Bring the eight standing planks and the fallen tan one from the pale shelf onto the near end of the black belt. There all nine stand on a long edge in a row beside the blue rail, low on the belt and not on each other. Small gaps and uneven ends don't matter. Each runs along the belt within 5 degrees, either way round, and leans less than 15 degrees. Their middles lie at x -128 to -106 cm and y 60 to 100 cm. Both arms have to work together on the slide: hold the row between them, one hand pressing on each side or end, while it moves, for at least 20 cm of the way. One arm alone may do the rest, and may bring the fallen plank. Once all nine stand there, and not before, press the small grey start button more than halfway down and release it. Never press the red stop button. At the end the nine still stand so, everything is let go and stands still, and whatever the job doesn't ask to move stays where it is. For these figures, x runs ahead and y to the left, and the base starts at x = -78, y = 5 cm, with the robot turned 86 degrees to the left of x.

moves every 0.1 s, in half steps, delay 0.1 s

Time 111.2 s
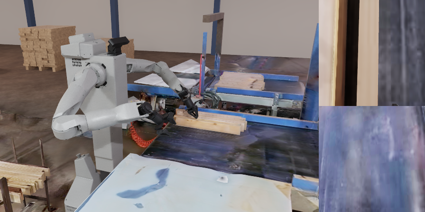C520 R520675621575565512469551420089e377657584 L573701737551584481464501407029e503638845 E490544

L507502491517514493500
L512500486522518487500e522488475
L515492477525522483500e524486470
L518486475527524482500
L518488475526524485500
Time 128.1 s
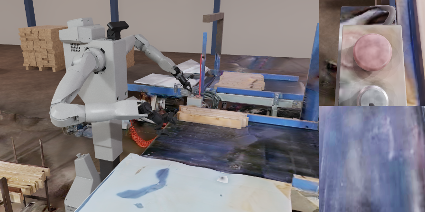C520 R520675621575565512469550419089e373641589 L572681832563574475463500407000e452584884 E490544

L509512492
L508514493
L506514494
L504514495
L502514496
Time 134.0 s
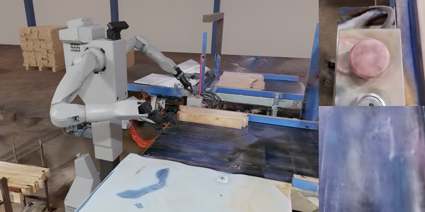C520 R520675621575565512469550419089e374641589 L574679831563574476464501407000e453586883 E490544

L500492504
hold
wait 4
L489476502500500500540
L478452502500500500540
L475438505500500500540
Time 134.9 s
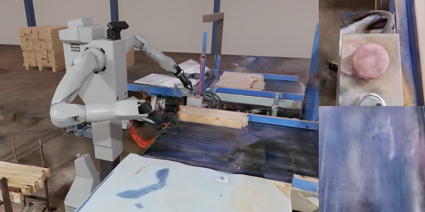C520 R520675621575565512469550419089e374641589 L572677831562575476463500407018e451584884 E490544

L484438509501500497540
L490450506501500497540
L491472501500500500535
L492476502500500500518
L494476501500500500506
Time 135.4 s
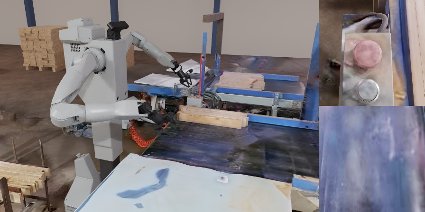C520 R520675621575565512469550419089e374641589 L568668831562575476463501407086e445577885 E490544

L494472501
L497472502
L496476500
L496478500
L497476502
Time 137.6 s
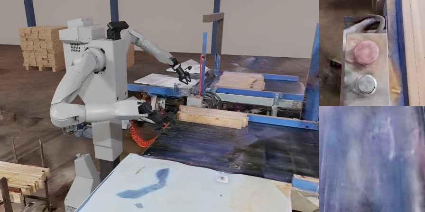C520 R520675621575565512469550419089e374641589 L565661832562575476463501407089e441574885 E490544

hold
hold
hold
hold
hold
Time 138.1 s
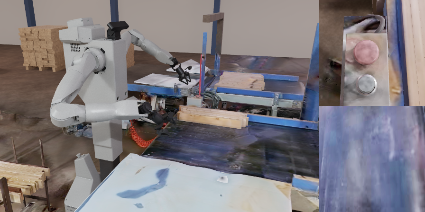C520 R520675621575565512469550419089e374641589 L565661832562575476463501407089e441574885 E490544

done
